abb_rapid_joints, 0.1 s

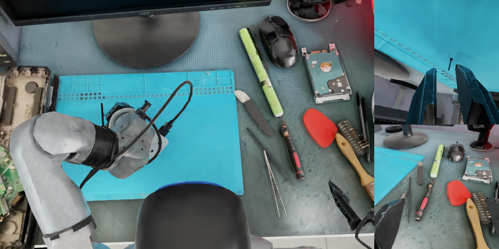R joints 18 -14 -71 -40 21 46 83, 162 -274 110, 88 40 -27, 40 -91 -3, 82. L joints -116 42 -129 -33 -16 64 -33, 323 139 25, 55 26 -79, -69 67 -26, 16. Camera -2 15 851, 33 -1 -94, -3 -100 0
T_ROB_R: MoveAbsJ [17.9,-14.4,-70.8,-40.4,21.4,45.6,83.4], vmax, fine, tool0;
T_ROB_R: g_MoveTo 82.2;
T_ROB_L: MoveAbsJ [-116.2,42.4,-128.6,-33.2,-16.2,63.9,-32.7], vmax, fine, tool0;
T_ROB_L: g_MoveTo 16.1;

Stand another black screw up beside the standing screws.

T_ROB_L: MoveAbsJ [-123.0,44.6,-128.7,-35.2,-16.1,60.5,-36.2], vmax, fine, tool0;
T_ROB_L: g_MoveTo 17.1;
